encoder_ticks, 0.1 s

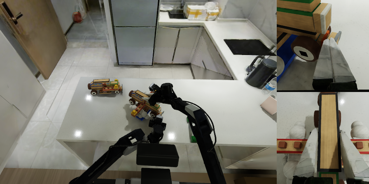R joints 26 142 -114 3 25 -17, 537 18 175, 49 73 -48, 83 -56 0, 31. L joints -55 152 -77 -67 41 -4, 427 -78 93, 96 -23 -16, -23 -97 0, 0. Camera -76 50 957, 64 2 -77, 4 -100 1
2348,3667,750,2081,2330,1853,31,1421,3778,1176,1281,2517,2005,0

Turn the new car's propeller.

2348,3667,750,2081,2330,1853,0,1420,3815,1191,1237,2509,2007,0
